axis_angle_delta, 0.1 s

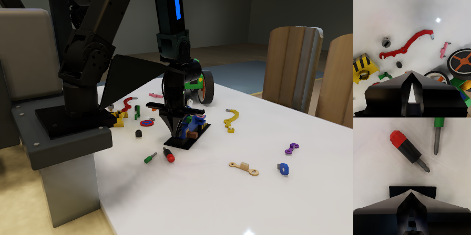R 266 -188 56, 1 1 -100, -47 88 1, 0. L 248 276 221, 41 0 -91, 80 47 36, 0. Camera -146 -737 383, 56 74 -37, 79 -61 0

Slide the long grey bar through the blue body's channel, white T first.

right position: 0.2 0.3 -0.1; rotation: 0.96 0.15 -0.23 0.3
left position: 0.0 0.0 0.0
